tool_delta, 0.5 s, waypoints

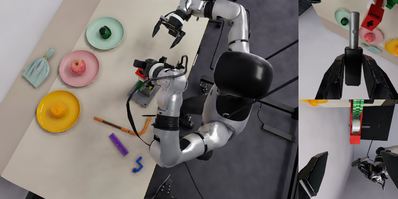R 54 756 477, -56 22 -80, 82 2 -57, 80. L -11 642 312, -41 68 60, -31 52 -80, 24. Camera 972, 0 96 30, 100 0 0

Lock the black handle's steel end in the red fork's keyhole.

R500500500500500500501 L493504523495478531476
